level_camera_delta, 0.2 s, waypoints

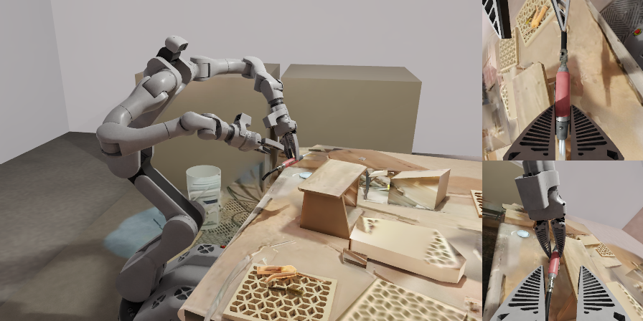R 136 550 1635, 76 43 48, 64 -44 -63, 65. L 228 617 1721, 28 83 -48, -57 55 61, 26. Base. Camera 867, 0 34 94, 100 0 0

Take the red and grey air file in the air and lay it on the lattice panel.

R500500500500500500501 L487471483497496496484 B500500500
